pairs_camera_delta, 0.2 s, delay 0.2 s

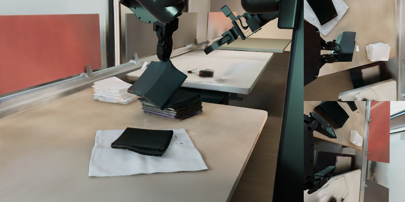R 249 -229 1508, -77 48 42, 33 -26 91, 105. L 47 -167 1224, -2 82 57, 62 -43 65, 9. Camera 406, 1 -96 -27

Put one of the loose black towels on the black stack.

R: position x=+0 y=+0 z=+0 | L: position x=+46 y=+42 z=+67 rotation rx=+0.1 ry=+0.3 rz=-0.4 grip=-9
